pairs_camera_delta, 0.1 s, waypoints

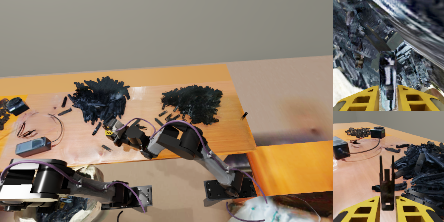R -276 92 845, -91 -29 31, 41 -77 48, 11. L -456 393 783, 13 49 86, 9 -87 48, 14. Camera 826, -2 -54 -84

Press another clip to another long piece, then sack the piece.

R: rotation rx=+0.3 ry=+0.0 rz=+0.3 grip=-11 | L: position x=-27 y=+15 z=+1 rotation rx=-3.2 ry=-4.7 rz=+3.8 grip=-14
